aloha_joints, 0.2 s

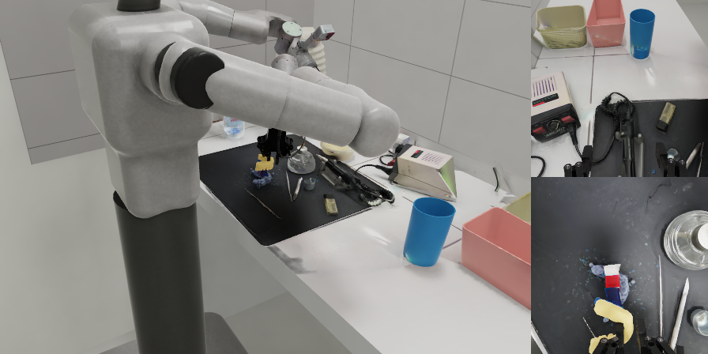R joints 69 22 -85 -105 119 61 -48, 325 62 85, 9 32 -94, 87 -49 -8, 14. L joints -89 40 104 -68 -68 0 -60, 504 56 190, 0 -86 -50, -100 -1 1, 69. Camera -266 -888 638, 45 75 -48, 86 -51 0
[-1.545, 0.706, 1.822, -1.179, -1.189, 0.008, -1.045, 0.99, 1.199, 0.392, -1.478, -1.837, 2.084, 1.073, -0.845, 0.19]

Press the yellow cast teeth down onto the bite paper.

[-1.545, 0.706, 1.822, -1.179, -1.189, 0.008, -1.045, 1.00, 1.294, 0.319, -1.569, -1.800, 2.152, 1.068, -0.894, 0.00]
